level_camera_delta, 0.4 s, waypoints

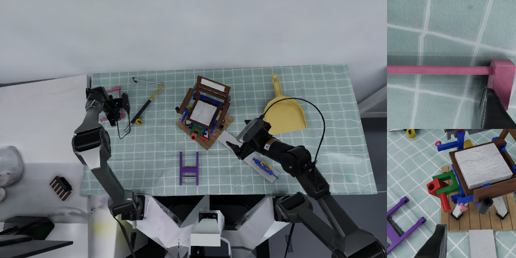R 102 790 230, -57 64 51, 67 0 74, 92. L -422 1036 395, -1 100 -2, 21 -1 -98, 21. Camera 1062, -6 95 30, 100 6 0

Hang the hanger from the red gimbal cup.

R500500500500500500501 L502493503501500501479
